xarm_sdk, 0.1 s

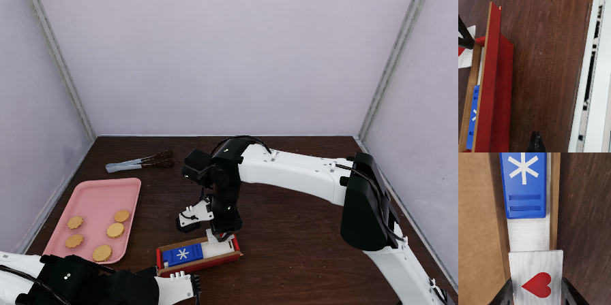R 215 21 93, -3 12 -99, 96 26 0, 43. L 67 105 91, 41 -55 -72, -91 -23 -35, 0. Camera -161 -2 665, 77 0 -64, 0 -100 0
right.set_servo_cartesian([215.2, 20.9, 92.8, 180.0, -7.2, 105.2])
right.set_gripper_position(393)
left.set_servo_cartesian([66.6, 105.5, 91.3, -154.5, -36.6, -91.7])
left.set_gripper_position(0)

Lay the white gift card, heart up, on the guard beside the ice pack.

right.set_servo_cartesian([208.2, 27.8, 79.8, 179.7, -7.9, 104.4])
right.set_gripper_position(365)
left.set_servo_cartesian([66.8, 105.5, 91.3, -154.4, -36.6, -91.7])
